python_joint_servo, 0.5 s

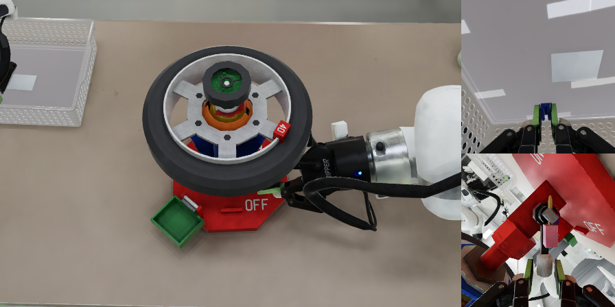R joints 111 -69 -92 -155 41 168 8, 349 -44 101, -6 97 -24, -67 -22 -71, 28. L joints -9 21 16 -109 -3 115 14, 547 464 21, -26 2 -97, -8 -100 0, 12. Camera -13 -8 861, 47 2 -88, 2 -100 -1
right.servo_j([1.936, -1.207, -1.600, -2.707, 0.710, 2.938, 0.148])
right.gripper.move(0.028)
left.servo_j([-0.155, 0.365, 0.272, -1.905, -0.057, 2.004, 0.251])
left.gripper.move(0.012)

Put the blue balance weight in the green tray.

right.gripper.move(0.029)
left.servo_j([-0.157, 0.282, 0.274, -1.869, -0.040, 1.892, 0.217])
left.gripper.move(0.000)
